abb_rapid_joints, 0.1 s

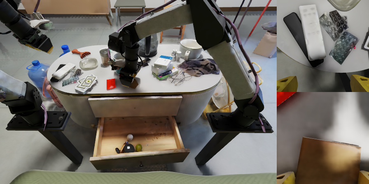R joints 62 134 109 -59 -1 -8, 222 42 479, 4 10 -99, 94 -34 0, 61. L joints 13 69 63 -69 12 36, 238 400 635, 30 -15 -94, -42 -91 1, 55. Camera -276 -8 900, 71 1 -71, 1 -100 0
T_ROB_R: MoveAbsJ [62.1,134.4,109.0,-58.5,-1.0,-8.3], vmax, fine, tool0;
T_ROB_R: g_MoveTo 61.2;
T_ROB_L: MoveAbsJ [13.2,68.8,63.4,-69.2,12.1,36.2], vmax, fine, tool0;
T_ROB_L: g_MoveTo 54.8;

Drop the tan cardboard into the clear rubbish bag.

T_ROB_R: MoveAbsJ [62.1,134.6,108.3,-58.8,-0.9,-7.8], vmax, fine, tool0;
T_ROB_R: g_MoveTo 56.2;
T_ROB_L: g_MoveTo 55.6;
